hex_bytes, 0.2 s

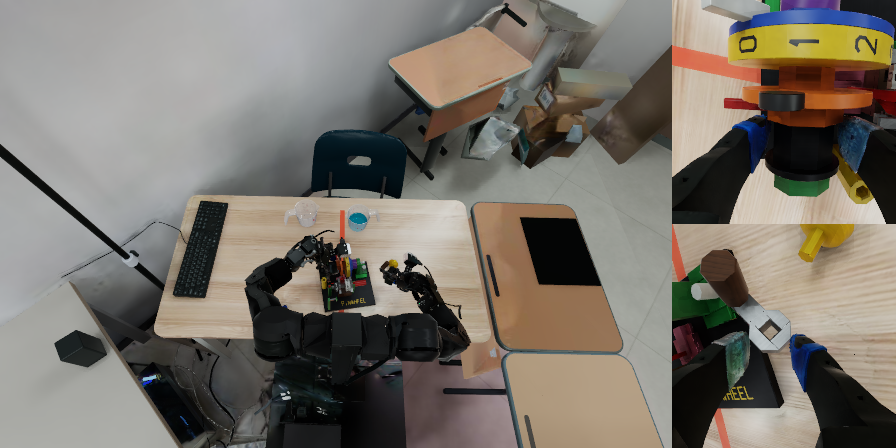R 213 1203 471, -37 82 44, 85 49 -20, 26. L 19 1176 502, 42 90 6, 17 -2 -99, 44. Camera 1268, 2 87 50, 100 -2 0

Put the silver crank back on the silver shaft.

84378B81D8B377A990FFF800800800800800800FFF
